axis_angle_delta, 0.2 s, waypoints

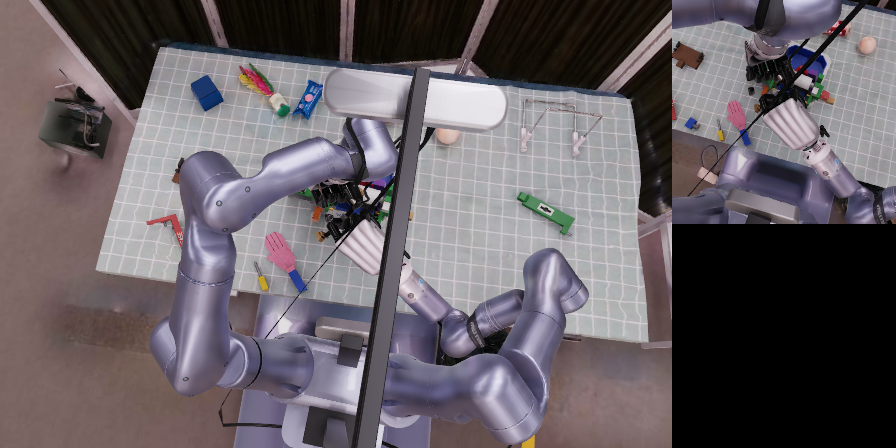R 287 38 290, 44 60 -67, 6 73 68, 14, tips -26 96 107, -46 109 133, -41 79 80, -55 82 68, -71 77 58. L 320 18 298, -28 -66 -70, 52 51 -68, 8, tips 7 103 112, 29 109 144, 33 77 94, 46 80 80, 63 78 73. Camera 20 15 1177, 28 4 -96, 14 -99 0

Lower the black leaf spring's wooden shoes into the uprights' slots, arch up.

right position: 0.0 0.0 0.0; rotation: -0.60 -0.76 0.24 0.3; gripper: 0.0; middle: 0.0 0.0 0.0
left position: 1.0 2.9 3.0; rotation: 0.71 -0.34 -0.62 0.4; gripper: 1.4; thumb: 0.0 0.0 0.0; index: 0.0 0.0 0.0; little: 0.0 0.0 0.0
